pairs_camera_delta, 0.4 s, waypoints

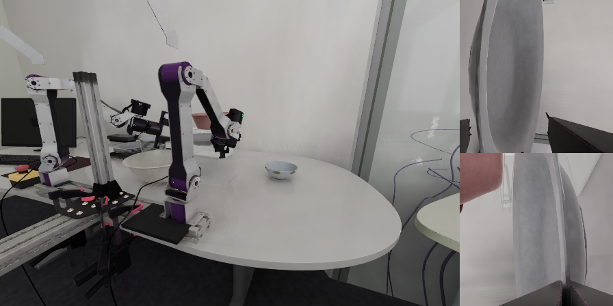R -79 -56 854, -46 4 89, 12 99 1, 3. L -239 -88 862, 80 16 58, 26 -96 -9, 39. Camera 348, 0 -96 -27

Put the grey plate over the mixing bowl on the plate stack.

R: position x=+1 y=+0 z=+0 rotation rx=+0.3 ry=-0.1 rz=+0.1 grip=-3 | L: position x=+17 y=+16 z=+17 rotation rx=-1.4 ry=-0.8 rz=+1.6 grip=+1
